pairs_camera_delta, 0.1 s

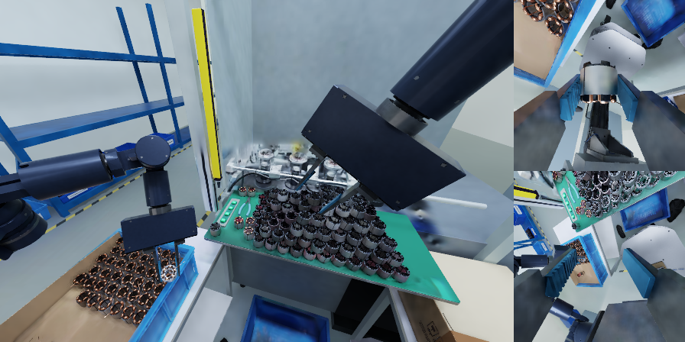R 100 45 309, -39 64 66, 69 68 -25, 52. L -226 264 451, 13 99 1, 90 -12 42, 35. Base. Camera 739, 0 -86 -51

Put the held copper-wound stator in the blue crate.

R: position x=+0 y=+0 z=+0 rotation rx=+0.0 ry=-0.1 rz=+0.0 grip=-1 | L: position x=-76 y=+62 z=-11 rotation rx=-6.2 ry=+8.5 rz=+3.9 grip=-35 | base forward=+0 left=+0 turn_left=+0.0
